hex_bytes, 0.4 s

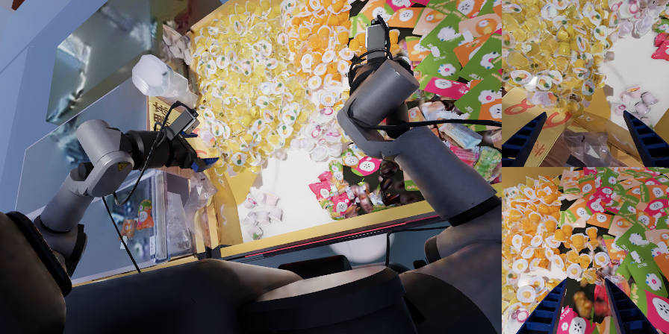R 11 640 431, 8 68 73, 99 4 -15, 51. L -461 545 266, 12 94 31, 65 16 -74, 101. Camera 853, -47 84 29, 87 49 0

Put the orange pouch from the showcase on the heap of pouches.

8008008008008008007D74C29103EA62E79495E000
